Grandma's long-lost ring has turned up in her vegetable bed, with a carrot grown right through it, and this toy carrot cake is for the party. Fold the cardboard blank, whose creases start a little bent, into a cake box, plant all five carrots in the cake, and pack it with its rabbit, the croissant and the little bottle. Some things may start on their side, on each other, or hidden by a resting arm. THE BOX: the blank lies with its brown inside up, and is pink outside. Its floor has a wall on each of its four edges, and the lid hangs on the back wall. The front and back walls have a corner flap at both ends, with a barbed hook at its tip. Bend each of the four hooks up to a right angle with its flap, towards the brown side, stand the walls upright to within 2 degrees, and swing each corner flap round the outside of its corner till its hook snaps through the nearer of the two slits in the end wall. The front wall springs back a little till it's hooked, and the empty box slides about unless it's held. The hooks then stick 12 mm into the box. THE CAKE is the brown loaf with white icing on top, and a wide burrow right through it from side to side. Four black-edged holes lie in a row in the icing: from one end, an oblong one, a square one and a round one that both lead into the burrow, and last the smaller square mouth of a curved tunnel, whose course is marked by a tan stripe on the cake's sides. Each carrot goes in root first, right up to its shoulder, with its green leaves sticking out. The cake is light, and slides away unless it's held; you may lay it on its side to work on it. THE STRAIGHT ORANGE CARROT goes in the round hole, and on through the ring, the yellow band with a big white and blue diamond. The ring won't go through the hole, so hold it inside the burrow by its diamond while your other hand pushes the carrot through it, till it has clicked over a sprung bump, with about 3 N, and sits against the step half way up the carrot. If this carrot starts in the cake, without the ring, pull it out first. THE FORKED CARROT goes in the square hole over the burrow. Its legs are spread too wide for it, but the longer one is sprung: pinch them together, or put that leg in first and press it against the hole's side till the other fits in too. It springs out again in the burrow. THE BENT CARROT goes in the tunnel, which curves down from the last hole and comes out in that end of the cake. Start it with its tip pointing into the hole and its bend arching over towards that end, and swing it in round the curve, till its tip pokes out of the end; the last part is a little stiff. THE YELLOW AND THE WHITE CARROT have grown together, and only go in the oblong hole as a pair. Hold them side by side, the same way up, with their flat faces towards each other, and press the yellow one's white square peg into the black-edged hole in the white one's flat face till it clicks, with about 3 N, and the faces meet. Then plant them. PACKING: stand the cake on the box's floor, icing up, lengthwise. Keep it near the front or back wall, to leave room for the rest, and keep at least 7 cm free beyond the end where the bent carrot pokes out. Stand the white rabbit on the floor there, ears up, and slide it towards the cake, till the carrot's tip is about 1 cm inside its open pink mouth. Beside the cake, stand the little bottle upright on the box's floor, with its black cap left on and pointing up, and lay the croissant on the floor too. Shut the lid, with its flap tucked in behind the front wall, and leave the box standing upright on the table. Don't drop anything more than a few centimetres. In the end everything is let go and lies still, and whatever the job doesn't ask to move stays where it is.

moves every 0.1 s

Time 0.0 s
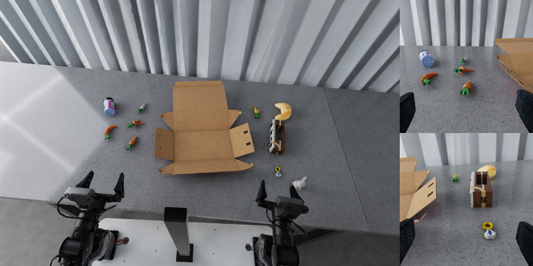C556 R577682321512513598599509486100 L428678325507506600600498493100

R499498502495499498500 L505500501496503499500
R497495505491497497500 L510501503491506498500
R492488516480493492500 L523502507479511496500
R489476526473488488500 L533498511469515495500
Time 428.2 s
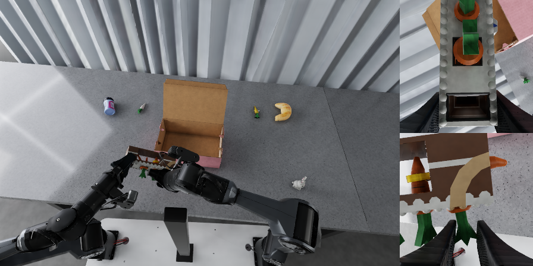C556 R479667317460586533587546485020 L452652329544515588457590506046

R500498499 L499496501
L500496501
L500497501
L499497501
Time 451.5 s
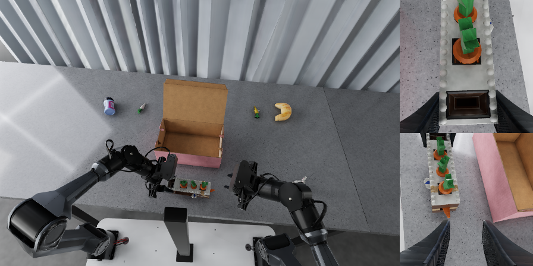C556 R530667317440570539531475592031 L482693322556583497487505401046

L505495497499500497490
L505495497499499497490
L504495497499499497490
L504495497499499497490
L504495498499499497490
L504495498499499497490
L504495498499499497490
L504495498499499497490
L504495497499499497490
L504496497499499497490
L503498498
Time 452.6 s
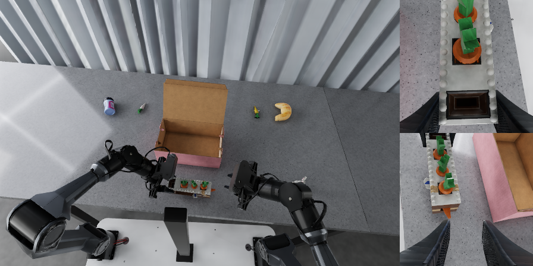C556 R530667317440570539531475592031 L482692322557582497488505401046

L502499499
L501498499
L501498499
L502500499
L503502498
R498501500500499500493 L503507498498500498490
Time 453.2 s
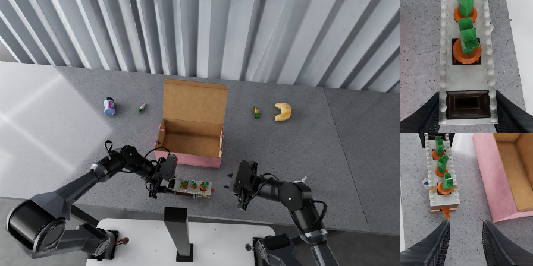C556 R530667317440570539531475592030 L483692321557582496488504401046

R497502499499499500493 L503512499
R490508500496496500500 L503517500
R484515500492493500500 L502521502
R475524501487489499500 L502520502
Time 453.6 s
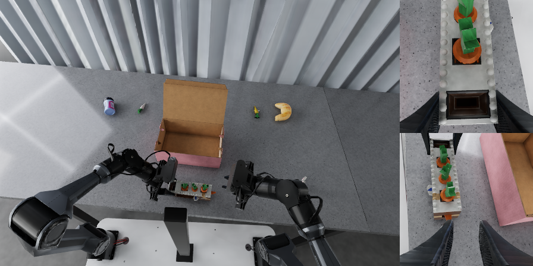C556 R526671317438573530525482595025 L483698321559581496488504401046

R470529502485487499500 L501517502
R472526502486488499500 L501511500
R475520501489489499500 L501507500
R483511501493493500500 L501504500
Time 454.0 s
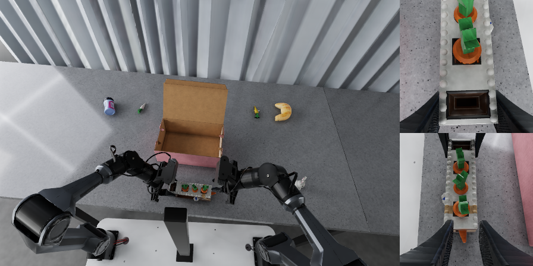C556 R519680318437577512515497599025 L483699321559581497488505401046

R490503499497495500500 L500504499
R495499498499497501500 L500504499
R496498497 L500505499
R497498496 L500504499
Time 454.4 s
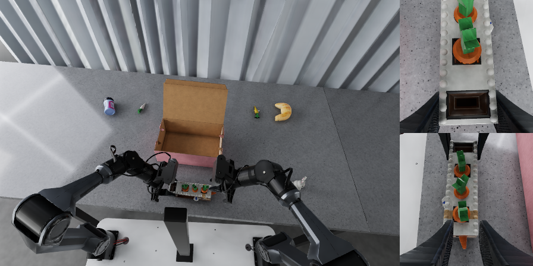C556 R517681319436577510513498599025 L483699321559581497488505401046

R498498496 L500504499
R498498496 L500504499
R498498496 L500504499
R498498496 L500504499
R498498496 L500504499
R498498496 L500504499
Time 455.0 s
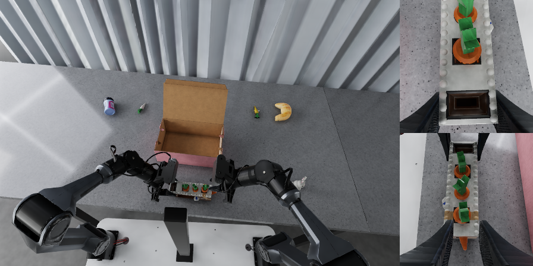C556 R517680319436577510513498599025 L484699321560580497489504401046

R498498496 L499504499
R499499496 L499503499
R499499497 L499503499
R500500497 L499503499
R500500497 L499503498
R500500497 L499503499
R499500497 L499503499
R499500497 L499503499
R500500497 L499503499
R500500498 L499503499
R500500498 L499503499
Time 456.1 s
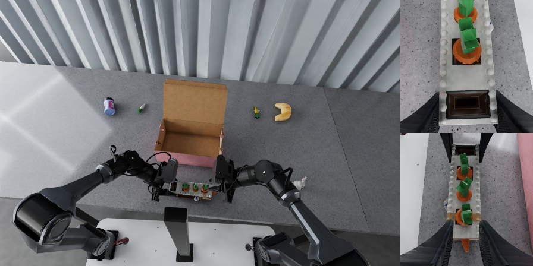C556 R517680318436576509512498599025 L484699321560580496489504401046

R500500498 L499503499
R500500498 L499503499
R500500498 L499503499
L498503499
L498503499
L499503499
L499503499
R498502500 L499503499
R497504500 L499503499
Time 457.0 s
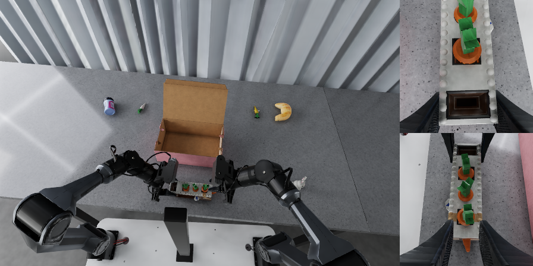C556 R516680318436576508511499599025 L484699321560580496489504401046

R493509500 L499503499
R490515502 L499503499
R489520503 L499503499
R489521504 L499503499
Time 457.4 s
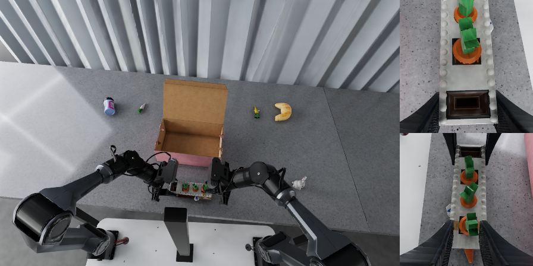C556 R513684318436576507510499599025 L484699321560580496489504401046

R491517504 L499503499
R494512503 L499503499
R498507503 L499503499
R500505502 L499503499
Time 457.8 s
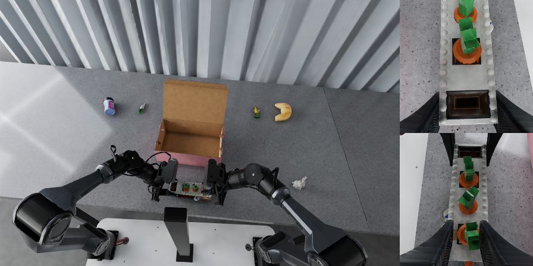C556 R511687318435576507511499599025 L484699321560580496489504401046

R501504502500501499494 L498503499
R501504501500501499494 L498503499
R501503501500501499488 L499503499
R502503501500501499489 L499503499
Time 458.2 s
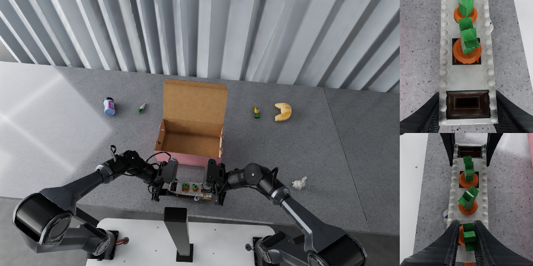C556 R510687318435576507510499599011 L484699321560580496489504401046

R502503501500501499492 L499503499
R502503501500501499495 L499503499
R502503501500501499495 L499503499
R502503501500501499495 L499503499
R502503501500501499504 L499503499
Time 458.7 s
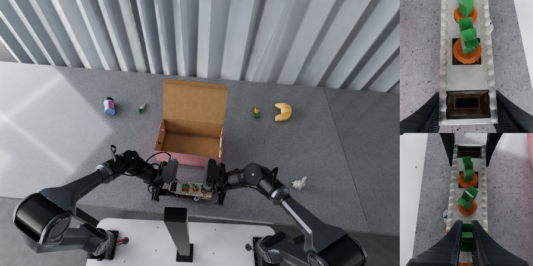C556 R510687318435576507510499599008 L484699321560580496489504401046

R502503501 L498503499
R502503501 L498503499
R501503501 L499503499
R501503500500500498500 L499503499
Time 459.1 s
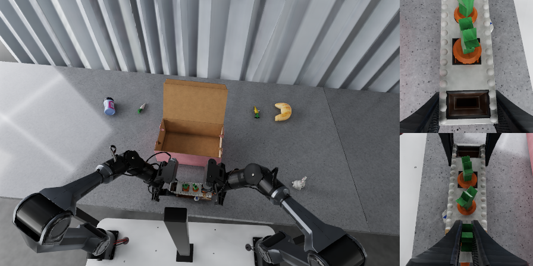C556 R511687319436576508511499599008 L484699321560580496489504401046

R501503500500500497500 L499503499
R501503500500500495500 L498503499
R500503501500500493500 L498503499
R500502501500500492500 L498503499
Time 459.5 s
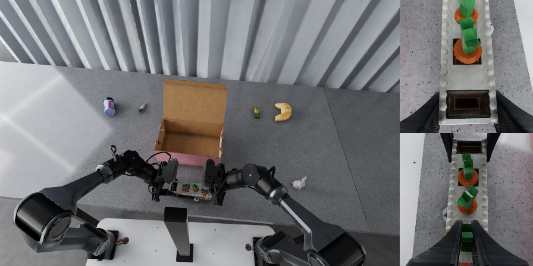C556 R511689318440579507512500599008 L484699321560580496489503401046

R500502502500500492500 L498503499
R500503502500500493500 L498503499
R500504501500500493500 L498502499
R500504501500500493500 L498503499
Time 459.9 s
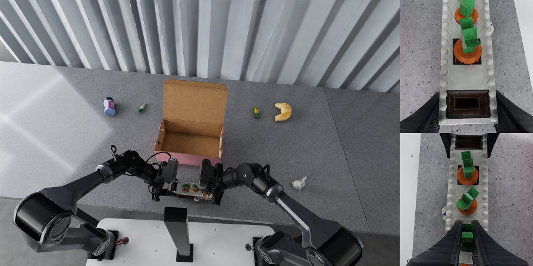C556 R510689318445583507512499599008 L484699321560580496490503401046

R501505501500500493500 L498502499
R501505501500499495500 L498502499
R501505501500499496500 L498502498
R501505500 L498502498
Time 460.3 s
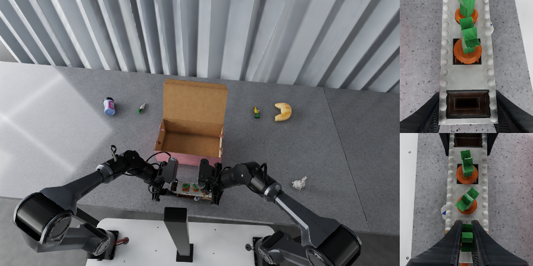C556 R510689319448585507512499599008 L484699321560580496490503401046

R501504500 L498502498
R501504500 L498502499
R501505500 L498502499
R501504500 L498502499
R501504500 L498502498
R501504500 L498502498
R501504500 L499502499
R501504500 L499502499
R501504500 L498502499
R501504500 L498502499
R501504500 L498502499
R501504500 L498502499
R501504500 L498502499
R501504500 L499502499
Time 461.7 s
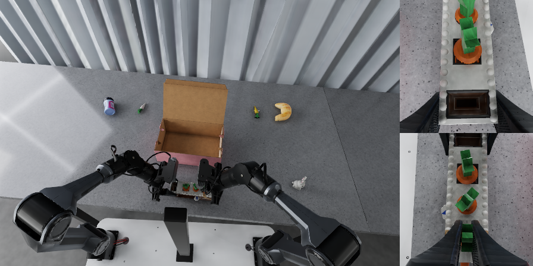C556 R510689319449586507512499599008 L484699321560580496490503401046

R501504500500499498517 L499502499
R501504500500499498517 L499502499
R502503500500500498509 L499502499
R502501501 L498502499
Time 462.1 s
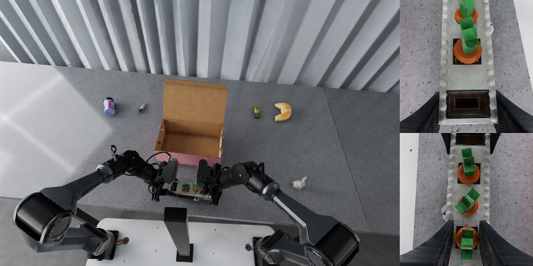C556 R510691318450586506512500599024 L484699321560580496489503401046

R502500501 L498502500
R502500501 L498502500
R503499501 L499502499
R504497501502499500500 L499502499
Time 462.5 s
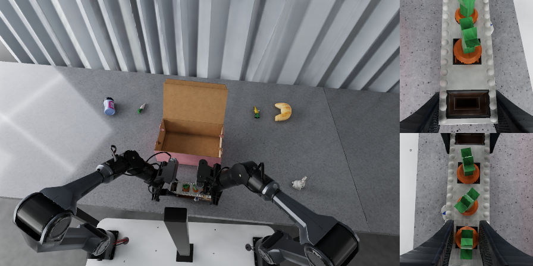C556 R510691318450586506512501599024 L484699321560580496489504401046

R510487501504500502500 L498502499499500502519
R516477501505501504500 L498502500499500502519
R523464500507502506500 L498502500499500501515
R526456499507502508500 L500498500
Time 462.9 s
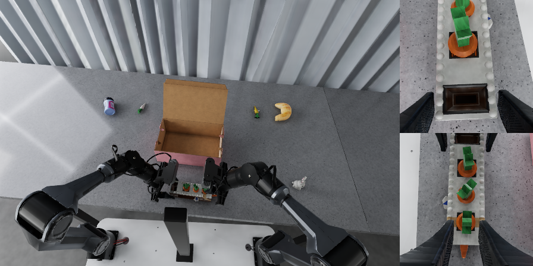C556 R515684318447584509515498599024 L483701321558581495486504401063

R524457499507502508500 L502496500
R520461499507501507500 L502496500
R512473500505500505500 L502496500499497499500
R506483501504500503500 L502496499499497499500
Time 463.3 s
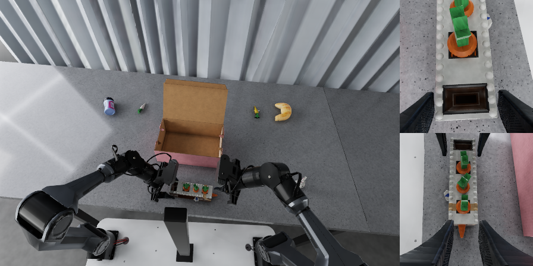C556 R521675317442580514516495599024 L483701321558581495486504401063

R502490502503500502500 L502496500499497499500
R500492503502500502500 L502496500499497499500
R500492503 L502495501499497499500
R500492503 L502495500499497499500
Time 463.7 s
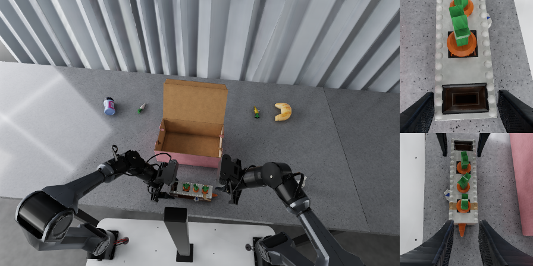C556 R522674317442580514516494599024 L483701321558581495486504401063

R499493503 L502495500499497499500
R499494503 L502495501499497499500
R499494503 L502495501499497499500
R499494503 L502495500499497499500
R499494503 L502495500499497499500
R499494503 L502495501499497499500
R499494502 L502495501499497499500
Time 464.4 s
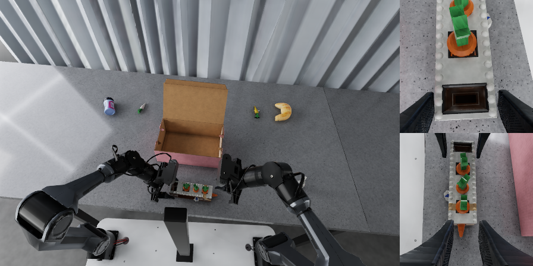C556 R522673317441579514516494599024 L483701321558581495486504401063

R500496502 L502495500499497499500
R500497501 L502495500499497499500
R500498501 L502495501499497499500
L502495501499497499500
L502495500499497499500
L502495500499497499500
L502495501499497499500
L502495501499497499500
L502495501499497499500
L502495500499497499500
L502495500499497499500
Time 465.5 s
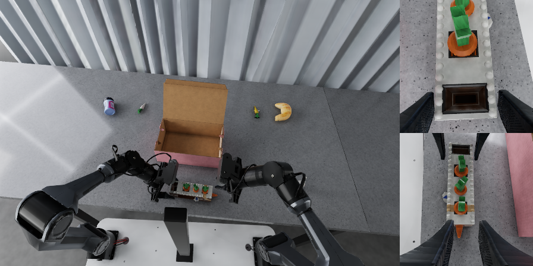C556 R522672317441579515516493598024 L483701321558581495487503401063

L502496501
L502496501
L502496500
L500489500
L499482501
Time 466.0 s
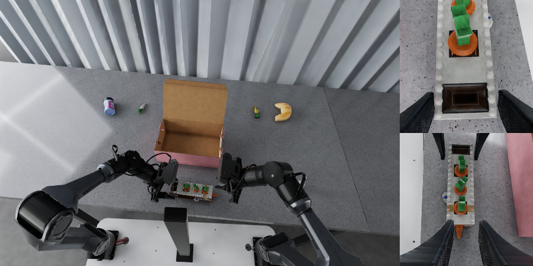C556 R522672317441579515516493598024 L483701321558582495487502401063

L495466500
L493451500
L492444500502498498500
L493444499503496497500
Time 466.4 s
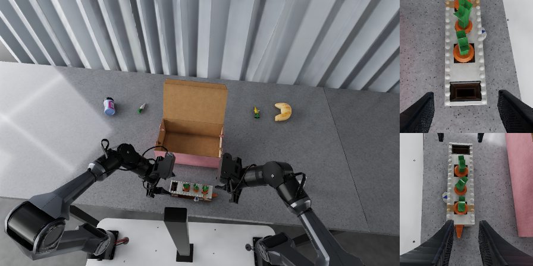C556 R522672317441579515516493598024 L480688321558581496487504401063

L486441503509489495500
L479436507515482493500
L466440515517475492500
L457446521517471491500
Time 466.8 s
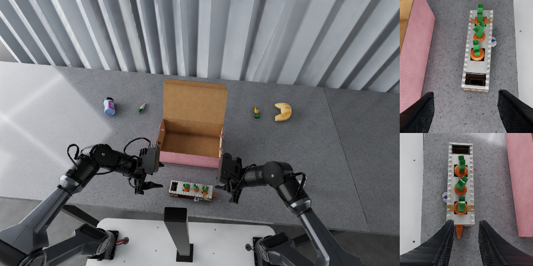C556 R522672317441579515516493598024 L472671323561577518505518402063

L464456539512471491500
L475462555508472491500
L484468571504473490500
L487472583502472489500
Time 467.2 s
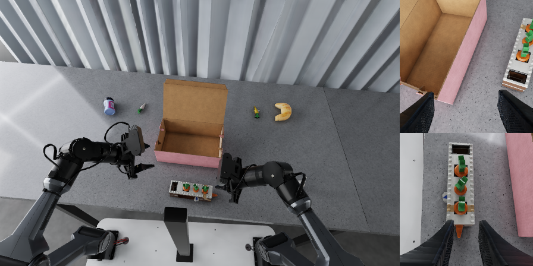C556 R522672317441579515516493598024 L464662338558572538532522408063

L485479588501472489500
L483481589501472489500
L479485587502472489500
L476488585503472489500
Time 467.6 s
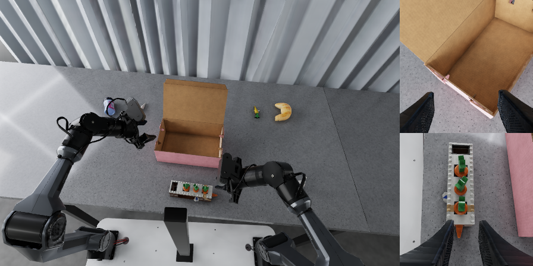C556 R522672317441579515516493598024 L460662364552570549557514419063

L471492582504472490500
L468494580505472491500
L464498576507472492500
L461500573508472492500
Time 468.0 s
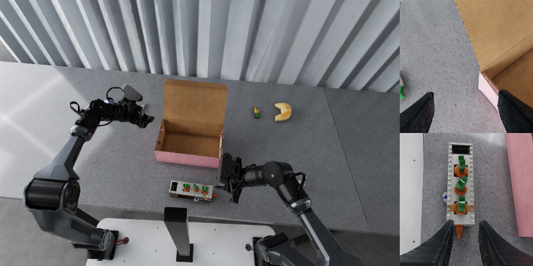C556 R522672317441579515516493598024 L453669387543569558577506436063

L457502569508473493500
L455502566509473493500
L457500558510475494473
L459497552511477495473
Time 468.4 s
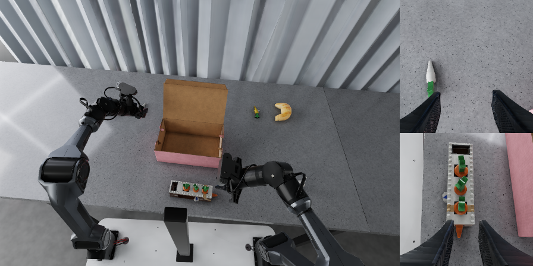C556 R522672317441579515516493598024 L441685407530570565591499459038

L466493540511482497486
L472490532512485498500
L480494523512489499500
L486500517512493500500
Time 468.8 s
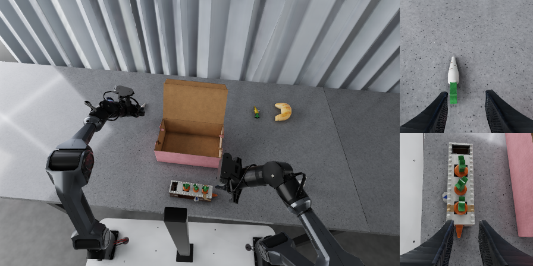C556 R522672317441579515516493598024 L437695413526568568595496468037

L489492511511495501500
L489480509510495502500
L489468509510495502500
L490464508510495502500
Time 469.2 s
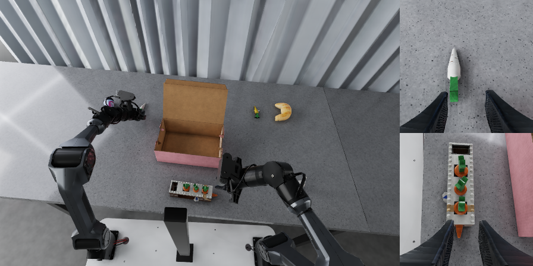C556 R522672317441579515516493598024 L437700413526568569595496468037

L490464508510496502500
L490464508510496502500
L491464507510496502500
L491464507510495502500
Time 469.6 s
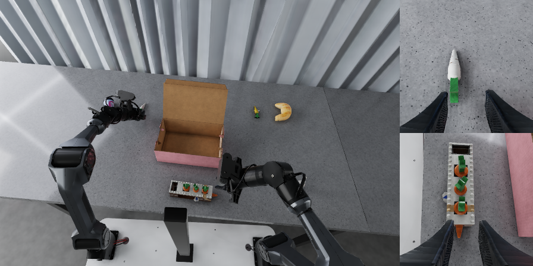C556 R522672317441579515516493598024 L437699413526568569595496468037

L490465507509495502500
L491465507509496502500
L492464507509496502500
L492464507510496502500
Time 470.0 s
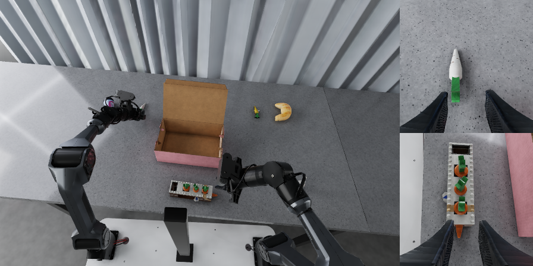C556 R522672317441579515516493598024 L436700413526568569595496469037

L492464507510496502500
L492464507510496502500
L492464507509496502500
L492465506509496502500
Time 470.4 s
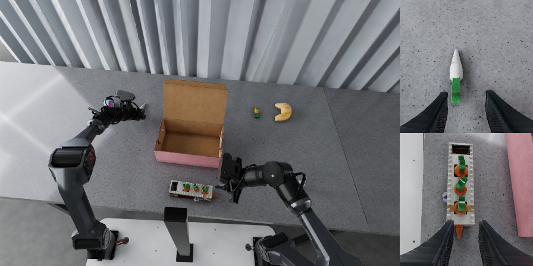C556 R522672317441579515516493598024 L436699414525567569595496469037

L492464506509496502500
L492464507509497502500
L492464507509497502500
L492464507509497502500
L493464507509497502500
L493464507509497502500
L492464507510497501500
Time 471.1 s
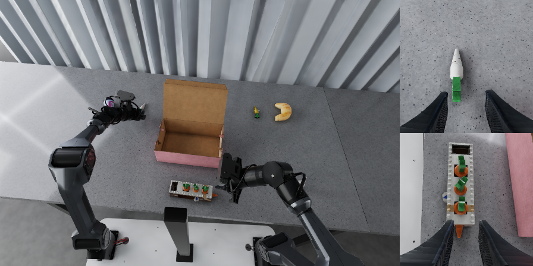C556 R522672317441579515516493598024 L436700414525568569595496469037

L493464507510497501500
L492464507509497502500
L492465506509496502500
L492465506508496502500
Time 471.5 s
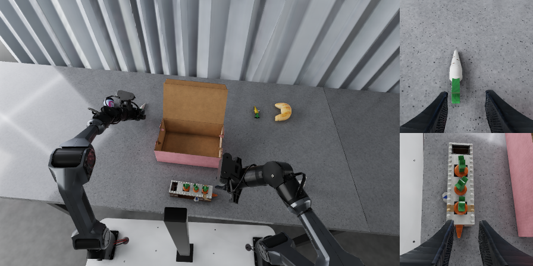C556 R522672317441579515516493598024 L436699414526567570595496469037

L492465506509496502500
L492465506509496502500
L492464507509497502500
L492464507509497502500
L492464507509496502500
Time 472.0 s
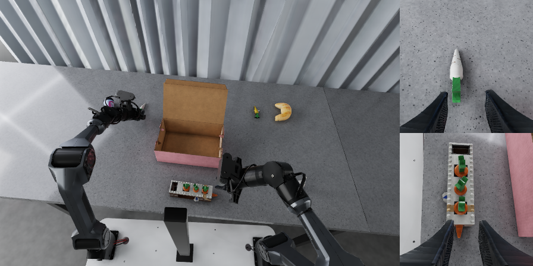C556 R522672317441579515516493598024 L436700414525568569595497469037

L492464506509496502500
L493464507509497502500
L493464507510497502500
L493464507510497502500
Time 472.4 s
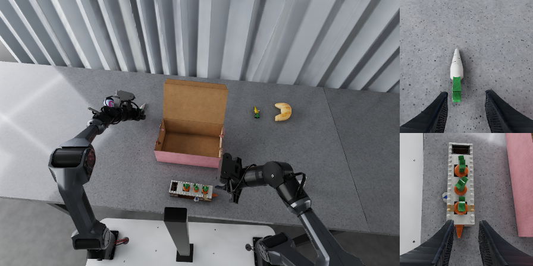C556 R522672317441579515516493598024 L436700414525568569595497469037

L493464507510497502500
L492464506509496502500
L492464506509496501500
L492465506509496501500
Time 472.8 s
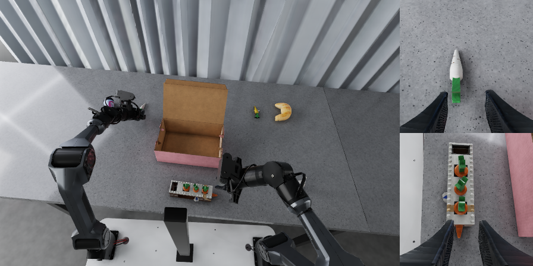C556 R522672317441579515516493598024 L436699414525567569595496469037

L492465506509497502500
L492464506509497502500
L492465506509496502500
L492465506509496502500
L492465506509496502500
L492465506509496502500
L492465506509496502500
L492465506509497502500
L492465506509497502500
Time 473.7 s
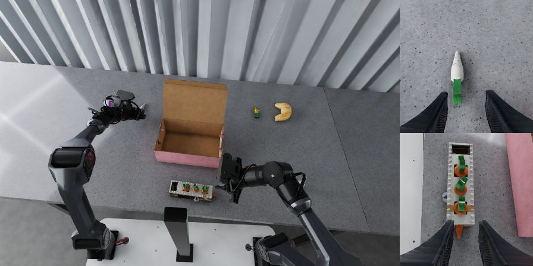C556 R522672317441579515516493598024 L436699414525567570595497469037

L493468505508497502500
L493469505508497502500
L493470505508497502500
L494470505508497501500
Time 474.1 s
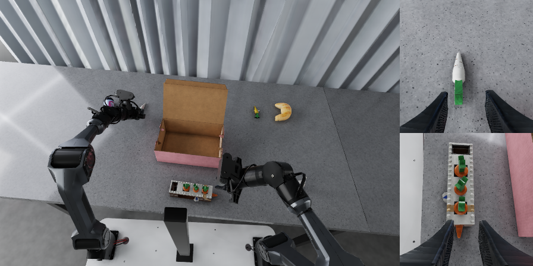C556 R522672317441579515516493598024 L436698414524566571595497470037

L494470505507498501500
L495471504507498501500
L495471504507498501500
L495471504507498501500
L494471504507498501500
L494471504507498501500
L495471504507498502500
L495471504507498502500
L495471504507498501500
L495470505507498501500
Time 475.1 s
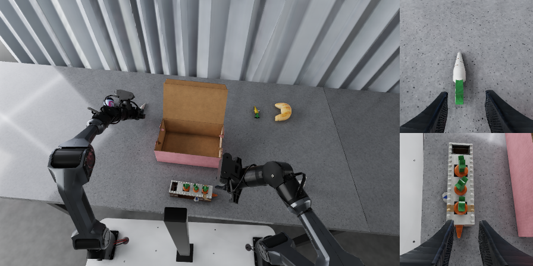C556 R522672317441579515516493598024 L436698414524567571595497470037

L495470505507498501500
L495470505507498501500
L495470505508498501500
L495470505508498501500
